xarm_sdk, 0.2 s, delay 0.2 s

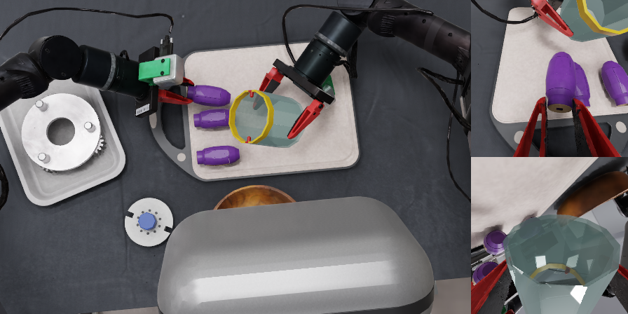R 377 -54 90, -68 65 -35, -73 -50 47, 86. L 440 91 72, -14 -77 -62, -99 14 6, 24. Camera 154 39 1038, 17 -2 -99, -12 -99 0
right.set_servo_cartesian([377.4, -53.7, 89.7, 126.4, 54.0, -103.1])
right.set_gripper_position(802)
left.set_servo_cartesian([440.4, 90.7, 72.2, 174.7, -51.2, -93.9])
left.set_gripper_position(221)

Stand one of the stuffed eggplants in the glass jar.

right.set_servo_cartesian([377.3, -53.8, 89.7, 126.4, 54.0, -103.0])
right.set_gripper_position(560)
left.set_servo_cartesian([398.5, 101.4, 185.0, 179.0, -22.4, -92.4])
left.set_gripper_position(0)
